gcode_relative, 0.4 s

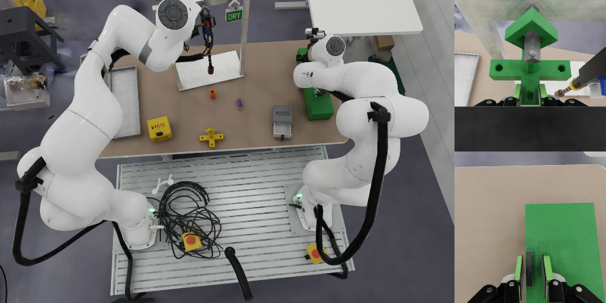R 634 -441 87, 53 -1 -85, -3 -100 -1, 26. L 527 114 393, 57 9 -82, 16 -99 1, 25. Camera -182 3 1127, 34 -2 -94, -9 -100 -1

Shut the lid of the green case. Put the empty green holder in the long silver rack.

T1 G91 G1 X-22.3 Y7.2 Z29.5 A-0.7 B0.9 C2.2 S36.0
T2 G91 G1 X-11.9 Y-1.6 Z-0.2 A-0.1 B-0.2 C-0.1 S0.0
